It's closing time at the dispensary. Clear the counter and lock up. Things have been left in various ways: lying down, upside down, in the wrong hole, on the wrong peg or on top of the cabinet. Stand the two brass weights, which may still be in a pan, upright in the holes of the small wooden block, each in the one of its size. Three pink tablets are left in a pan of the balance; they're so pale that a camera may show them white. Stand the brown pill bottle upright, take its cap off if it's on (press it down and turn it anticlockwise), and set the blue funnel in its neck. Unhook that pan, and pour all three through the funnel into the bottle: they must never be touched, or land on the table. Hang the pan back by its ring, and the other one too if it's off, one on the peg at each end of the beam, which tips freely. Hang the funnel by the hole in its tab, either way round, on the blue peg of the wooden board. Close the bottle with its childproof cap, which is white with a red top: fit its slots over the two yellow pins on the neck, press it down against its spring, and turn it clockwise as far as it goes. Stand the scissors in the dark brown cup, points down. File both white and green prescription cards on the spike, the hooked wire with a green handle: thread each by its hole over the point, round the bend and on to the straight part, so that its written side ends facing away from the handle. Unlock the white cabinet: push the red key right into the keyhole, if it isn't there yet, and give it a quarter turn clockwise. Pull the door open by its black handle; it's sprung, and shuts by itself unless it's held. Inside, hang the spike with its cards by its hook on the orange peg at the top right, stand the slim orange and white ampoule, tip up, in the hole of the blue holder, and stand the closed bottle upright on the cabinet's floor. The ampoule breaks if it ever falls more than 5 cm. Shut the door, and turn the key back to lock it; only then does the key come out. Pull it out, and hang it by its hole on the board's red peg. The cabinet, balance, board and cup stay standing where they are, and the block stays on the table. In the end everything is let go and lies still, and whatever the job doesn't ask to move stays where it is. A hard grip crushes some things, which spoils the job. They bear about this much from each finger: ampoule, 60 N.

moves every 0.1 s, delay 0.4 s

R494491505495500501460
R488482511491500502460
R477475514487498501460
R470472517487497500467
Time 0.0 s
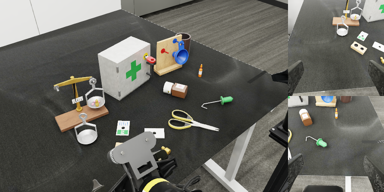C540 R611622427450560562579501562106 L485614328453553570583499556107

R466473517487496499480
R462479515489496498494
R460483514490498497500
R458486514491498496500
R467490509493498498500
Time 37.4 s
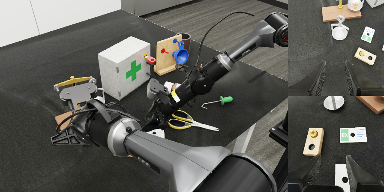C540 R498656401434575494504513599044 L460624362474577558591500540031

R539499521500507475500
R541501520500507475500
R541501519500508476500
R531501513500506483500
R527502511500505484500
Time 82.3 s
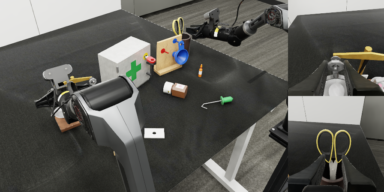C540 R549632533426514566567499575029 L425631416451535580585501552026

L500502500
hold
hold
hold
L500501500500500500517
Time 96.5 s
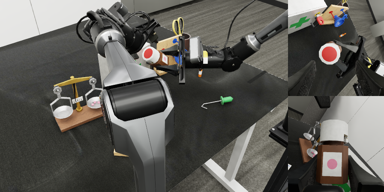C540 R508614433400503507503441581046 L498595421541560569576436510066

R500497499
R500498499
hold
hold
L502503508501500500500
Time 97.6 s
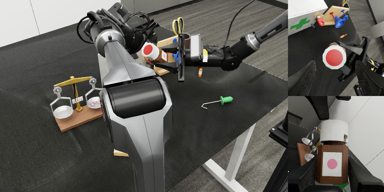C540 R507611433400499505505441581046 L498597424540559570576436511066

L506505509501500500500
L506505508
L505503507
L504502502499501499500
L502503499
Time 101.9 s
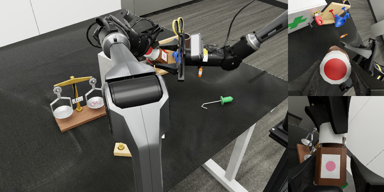C540 R507610432400498505505441581066 L502603429542560568576435510046

R526510511496505495500 L499499500
R527515520494509492500 L499499500500499501490
R527519523494510491500 L499500500
R524522529492513490500 L506506496499503504490
R521521535490515489500 L514513492497507507490
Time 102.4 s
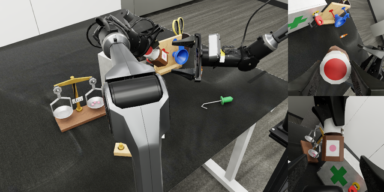C540 R521611433400499507506442581091 L502603429542560568576435510046

R515516527491512492500 L514513493497507506490
R513515529490513492500 L521520488496510509490
R512515532490514492500 L527526483494513511490
R510512528492512494500 L524523485495512510490
R512511531491514494500 L525524483495514511490
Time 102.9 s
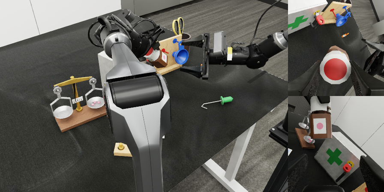C540 R529616442403510520512447584091 L502604428541562567578439510046

R514511535489515493500 L527527480494516513490
R511509528490513495500 L522522483495513510490
R513511529489514494500 L523524480495514511490
R514512532487515494500 L523526477495516513490
R516514537484518493500 L525530473494519516490
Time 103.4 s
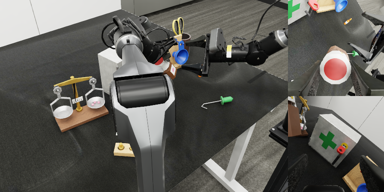C540 R534621453409523534522456587091 L512612423540572557587451500046

R517515537483519494500 L526531472494520516490
R517517535482519494500 L523531471494520516490
R517519533481519494500 L521530470494520516490
R516519531481518494500 L519529470495520517490
R516518529480518494500 L517529470495520517490
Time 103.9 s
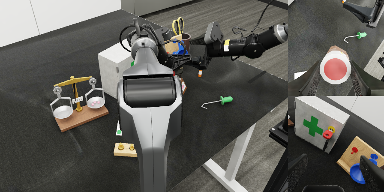C540 R538624465419536547536467587091 L521621416538581544593466484046

R515518526480517495500 L515530471496521517490
R514518524479517496500 L513530472496521516490
R512517521479517497500 L512532474497521515490
R511517520479516497500 L512534476498520515490
R509516518478515498500 L509538480498517512490
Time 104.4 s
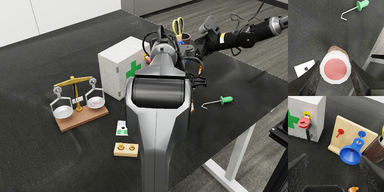C540 R543629477434553554555484582091 L529631405529591531591484461046

R507516516478515498500 L507541483497513510490
R506513510484510498500 L503532488497509507490
R504513509484510499500 L501521492497505504490
R502514510482511499500 L500512495498503503490
R498515513480512500500 L500509496498503502490
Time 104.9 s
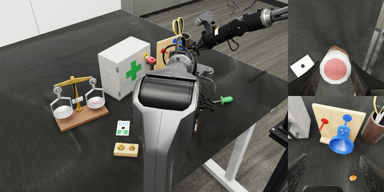C540 R546633486447568550571503570091 L534643397520595523581498441046

R496516513480511500500 L500509496498502502490
R497514510484508500500 L500509495498502502490
R498514506489506500500 L499508496498502502490
R498513504492504500500 L499505497
R498512504494503500500 L500503498
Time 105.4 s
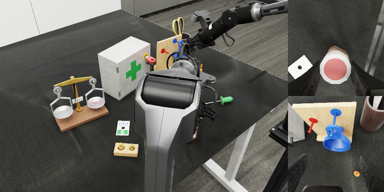C540 R544637491453578541580517558091 L534646396518596522579499438046

R498511504494503500500 L500501499
R499511504495503499500
R499511504495503499500
R500510504495502499500
R501508502496501499500
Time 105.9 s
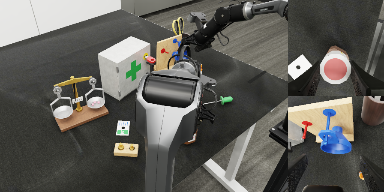C540 R542640493455581536582522553091 L534648395517596520578499437046

R502506501497501499500
R503505500
R503504499
R503504499
R503504499
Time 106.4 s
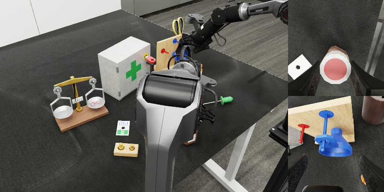C540 R541642495455582535583524550091 L534648395517596520578499437046

R503504500
R502503500
hold
hold
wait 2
L501504500
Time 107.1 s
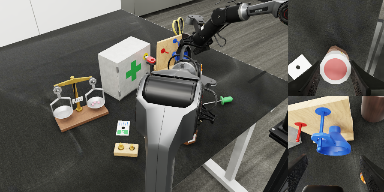C540 R542644494456584533584524549091 L534648395517596520578499437046

L501507501500499499490
L501509501
L501510501
L501510501
L501510501
L501509501
L501505501
L500502501
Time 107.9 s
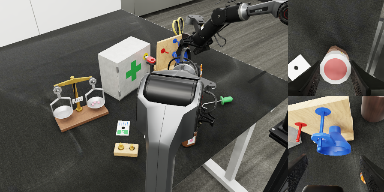C540 R542643494456584533584524549091 L534651395517597519578499437046

hold
hold
hold
hold
hold
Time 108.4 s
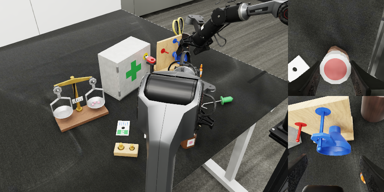C540 R542643494456584533584524549091 L534653395516597519577500436046

hold
hold
hold
L498507496498501501490
L497514493496501502490
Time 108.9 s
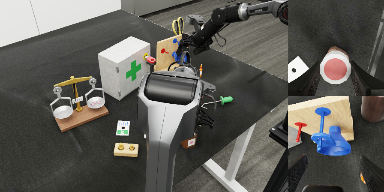C540 R542643494456584533584524549091 L535653395518596520578499437046

L497512493496500502490
L497511494496499502490
L497510494497496502490
L497509494497492503490
L496509494497486503490
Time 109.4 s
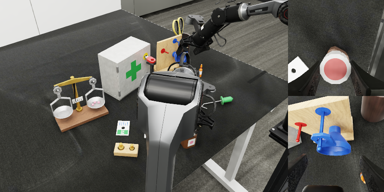C540 R542643494456584533584524549091 L534654395518596520578499437046

L496508494497483503490
L496508493497480502490
L497508493497478502490
L497508493497477502490
L496509493497477503490
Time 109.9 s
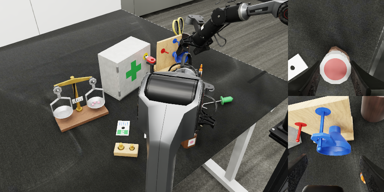C540 R542643494456584533584524549091 L534654395515596523585499448046

L496508493496477503490
L496507493496476503490
L496506493496476503490
L497505495497476503490
L497505496497477503490
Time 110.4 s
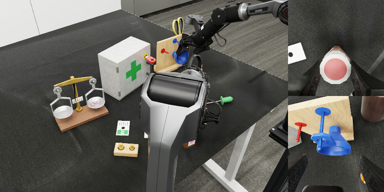C540 R542643494456584533584524549091 L534654395507596526597499477046

L497505496497477503490
L497505496498477503490
L497505496498476503490
L497505496498477503490
L497504497498478503490
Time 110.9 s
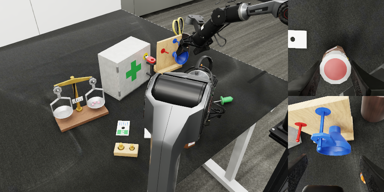C540 R542643494456584533584524549091 L533654395498596527600499509046

L498504497498482503490
L499504498498485503490
L499495502501494502490
L500487506504500501490
L500486507504503501490
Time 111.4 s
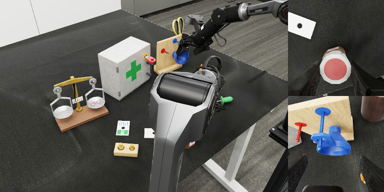C540 R542643494456584533584524549091 L533654395490596525592499539046

L500486507504504501490
L500493504502503501490
L500496503
L500499501500500500490
L500502500
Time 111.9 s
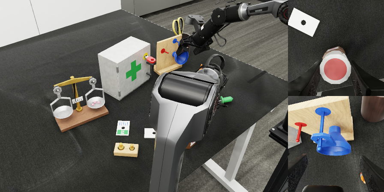C540 R542643494456584533584524549091 L533652395489596525590499543046

L500503500
L500502500
hold
hold
hold
hold
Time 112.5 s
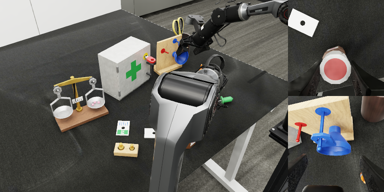C540 R542643494456584533584524549091 L533653395490596525591499542046

L499491501
L499481500500499500490
L500478500
L500477500
L501477500
L501475500
L501483500
L501492499
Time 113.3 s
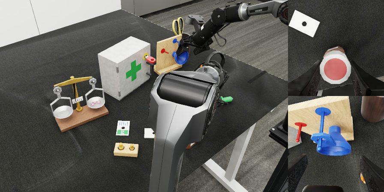C540 R542643494456584533584524549091 L533649395489596525590499543046

L501500499
L501502499499502500490
L501501499
hold
hold
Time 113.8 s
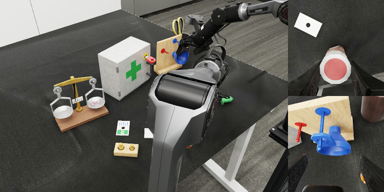C540 R542643494456584533584524549091 L533645395489596525590499544046

hold
hold
L493493495502505499490
L486485490505510498490
L477485482506514498490
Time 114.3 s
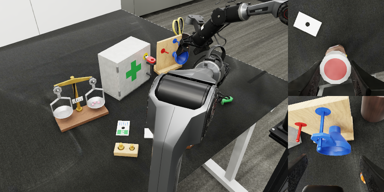C540 R542643494456584533584524549091 L533645395490596524591499542046

L471489479506515499490
L471494478506514499490
L472505478504512500490
L474514479503510501490
L474521480502509501490
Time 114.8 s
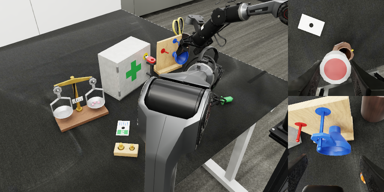C540 R542643494456584533584524549091 L528643390494596528595497532046

L476525481500508501490
L480524484500506501490
L484522487500505501490
L487518490500503501490
L492510495
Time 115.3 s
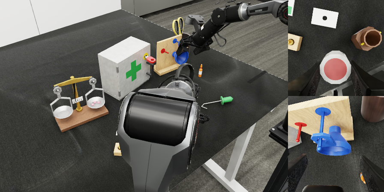C540 R542643494456584533584524549091 L515650379498595530599497516046

L495509496500501500490
L496510497
L496512496499501500490
L496511496
L496510496
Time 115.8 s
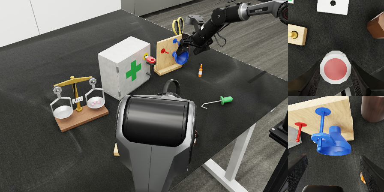C540 R542643494456584533584524549091 L510657374498596529599499511046

L497509497499500501490
L497509497
L497509497
L497507498
L497504499
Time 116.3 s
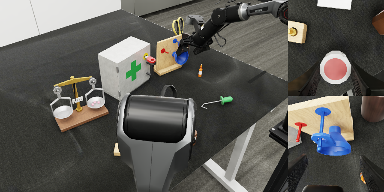C540 R542643494456584533584524549091 L509660372498596528599499510046

L498502500
L498501500
L498501500
L498501500
hold
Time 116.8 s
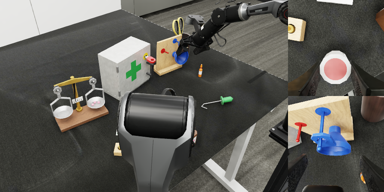C540 R542643494456584533584524549091 L509663371498596527600499510046

hold
hold
hold
hold
L499504501
L499508502500499500490
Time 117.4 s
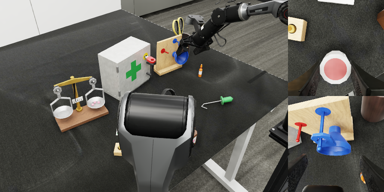C540 R542643494456584533584524549091 L508663371498596527599499510046

L499509502
L500509501
L500508500
L500508499
L500507499500499500490
L500505500500500500490
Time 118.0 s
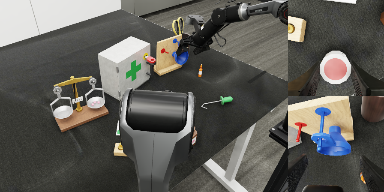C540 R542643494456584533584524549091 L508665372497596527599500511046

L500502500
hold
hold
hold
hold
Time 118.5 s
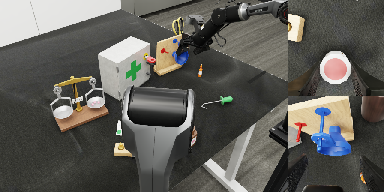C540 R542643494456584533584524549091 L508668372497596527599500512046

L500501500499501500517
L500501500499501500517
L500501500499501500512
hold
hold
hold
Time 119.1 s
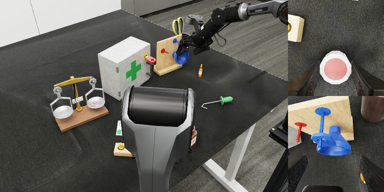C540 R542643494456584533584524549091 L508668371497596527599500510060

hold
hold
hold
hold
hold
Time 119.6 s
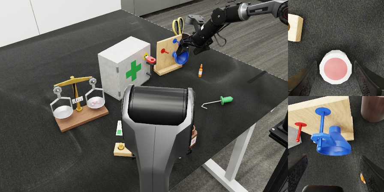C540 R542643494456584533584524549091 L508668371498596527599500510061

hold
R493506504501499501500
R488510508503498501500
R487511509503498501500
R488511507503498501500
R489509505
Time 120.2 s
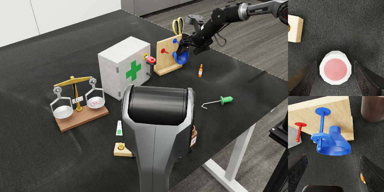C540 R541644495456584533584524549091 L508668372498596527599500510061

R489508503
R489507502
R490506501
R491504501
R496503500499500501500
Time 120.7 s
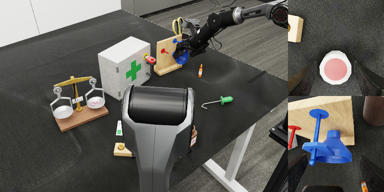C540 R539649498456583534583523551091 L508668372497596527599500510061

R500502500498502500500
R501501499
R501501499
hold
hold
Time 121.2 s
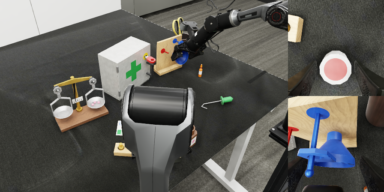C540 R537652498456583534583524551091 L508668372497596527599500510061

hold
hold
R500501499499500500470
R500501499499500500470
R500500500500500500483
R500500499500499500492
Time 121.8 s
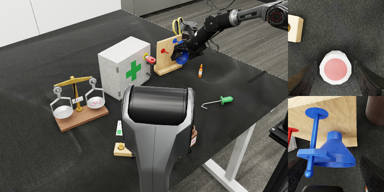C540 R537652498456583533584525549091 L508668372497596527599500510061

R500500499500500500492
R500500500500500500492
R500497501
R500494502
R501494500
R502495497
R503496496
R504496495
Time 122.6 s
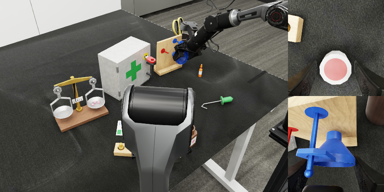C540 R537652498456584533583524549070 L508668372497596527599500510061

R503495496
R502495498
R501496500
R501496500
R501496500
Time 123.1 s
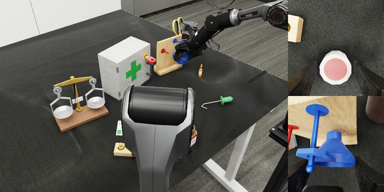C540 R538651497457584532584524549070 L508668372497596527599500510061

R501496500
R500497501
hold
hold
hold
hold
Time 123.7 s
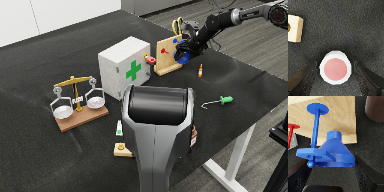C540 R538651497456584533584525549070 L508668372497596527599500510061

R502500497
R503499495
R503499494
R503498493
R503498493
R503499493
